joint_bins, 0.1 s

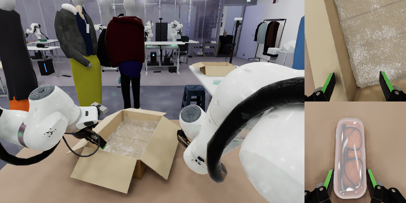R joints -76 -30 101 -141 -10 167 71, 547 -242 19, 54 -30 -79, -49 -87 0, 63. L joints -20 -17 -2 -157 -2 170 14, 470 228 90, 46 -16 -87, -50 -86 -11, 85. Camera -121 -23 552, 91 2 -41, 2 -100 0

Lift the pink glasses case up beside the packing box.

128 128 128 128 128 128 128 69 128 128 128 128 128 128 128 255
